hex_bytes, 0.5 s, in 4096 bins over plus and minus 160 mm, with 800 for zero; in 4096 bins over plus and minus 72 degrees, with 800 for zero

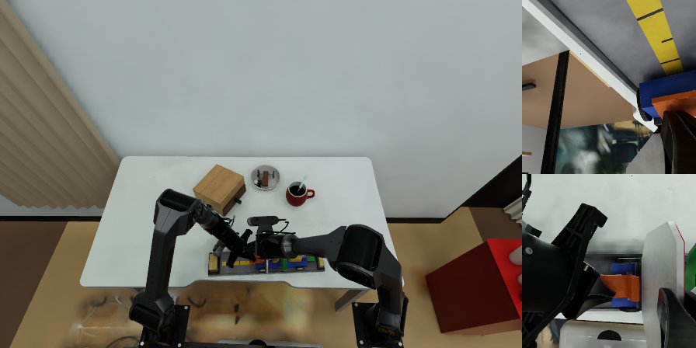R 7 908 333, -2 94 35, 100 0 5, 5. L -46 1007 322, 57 76 -30, 46 0 89, 0. Camera 1065, -1 82 57, 100 1 0

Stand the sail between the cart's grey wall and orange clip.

7FC8097FE7FF7F97FEBB4800800800800800800FFF
